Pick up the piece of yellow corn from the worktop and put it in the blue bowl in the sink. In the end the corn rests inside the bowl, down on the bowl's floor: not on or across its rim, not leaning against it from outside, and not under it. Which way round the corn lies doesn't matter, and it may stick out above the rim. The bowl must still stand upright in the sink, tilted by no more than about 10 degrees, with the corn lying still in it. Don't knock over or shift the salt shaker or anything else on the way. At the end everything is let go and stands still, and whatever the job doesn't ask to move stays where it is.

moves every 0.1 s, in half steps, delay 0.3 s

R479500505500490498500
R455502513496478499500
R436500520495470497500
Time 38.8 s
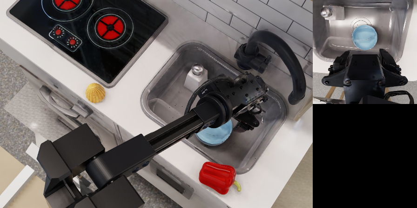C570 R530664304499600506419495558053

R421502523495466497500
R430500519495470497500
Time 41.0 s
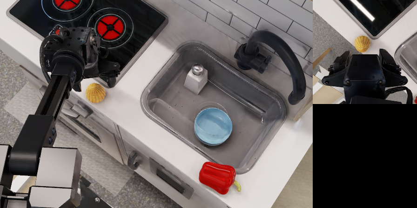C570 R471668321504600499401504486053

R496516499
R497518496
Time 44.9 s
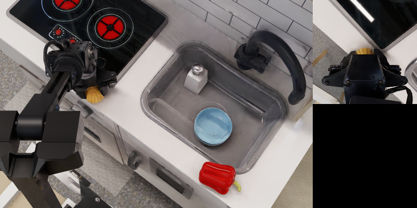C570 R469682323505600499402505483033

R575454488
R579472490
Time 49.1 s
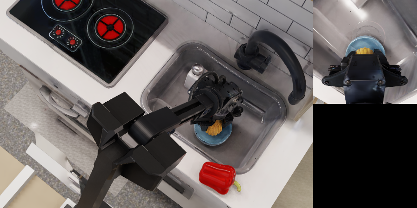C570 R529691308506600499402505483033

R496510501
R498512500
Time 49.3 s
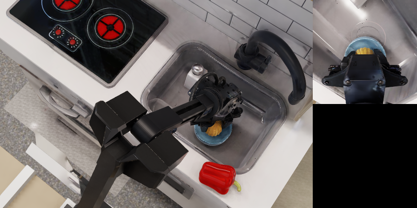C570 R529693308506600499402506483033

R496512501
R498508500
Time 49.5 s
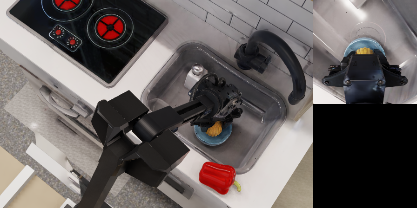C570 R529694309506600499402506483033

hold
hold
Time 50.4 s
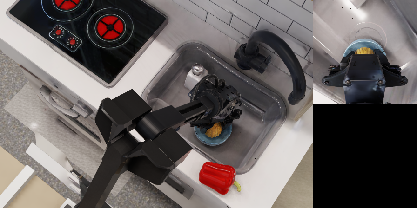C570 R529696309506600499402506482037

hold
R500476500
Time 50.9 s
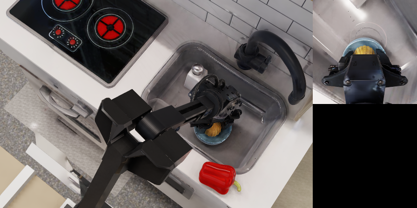C570 R529695308506600499402506482040

R502408502502500498513
R507418505502500498513
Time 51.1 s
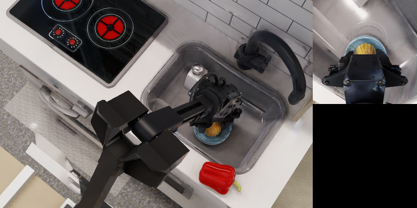C570 R529691308505600498402504482040

R505452503502500498508
R505478503
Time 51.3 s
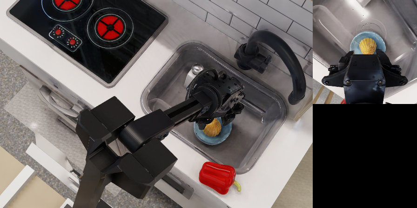C570 R528683308504600498402503482042

R502492500
R502494500
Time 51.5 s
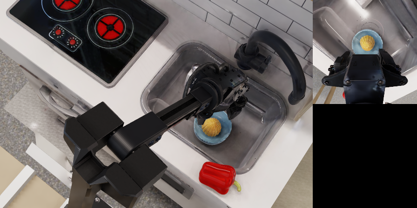C570 R528677308504600498402503481051

R502492500
R502494500
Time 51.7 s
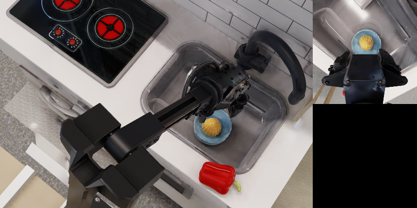C570 R529675309504600499402504481052

R500496500
hold
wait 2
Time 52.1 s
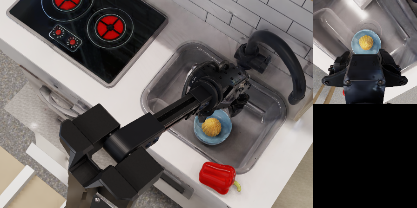C570 R529675309505600499402504481052

hold
hold
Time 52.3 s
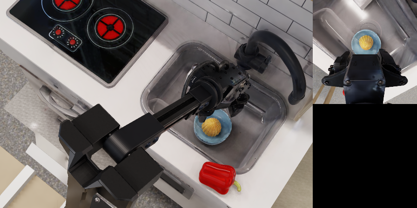C570 R529675309505600499402504481052

hold
hold
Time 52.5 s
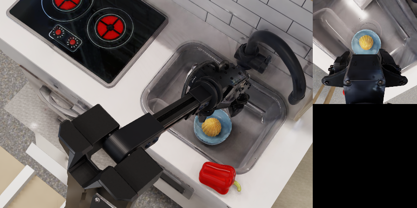C570 R529675309505600499402504481052

hold
hold
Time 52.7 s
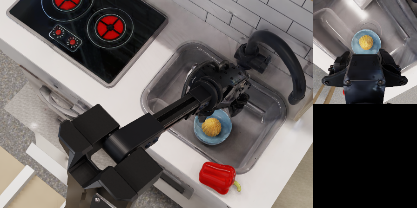C570 R529675309505600499402504481052

hold
hold
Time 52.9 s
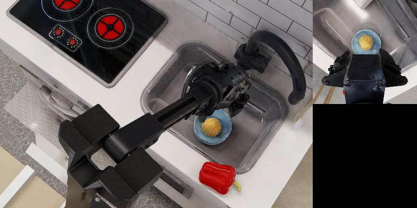C570 R529675309505600499402504481052

hold
hold
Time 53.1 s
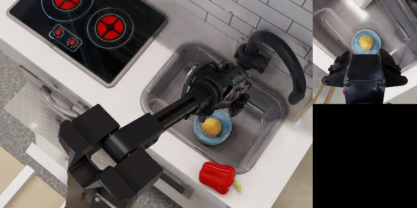C570 R529675309505600499402504481052

hold
hold
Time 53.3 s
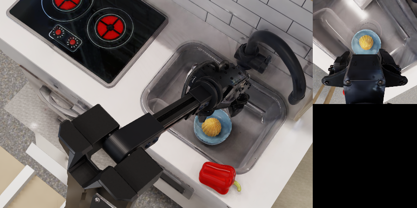C570 R529675309505600499402504481052

done
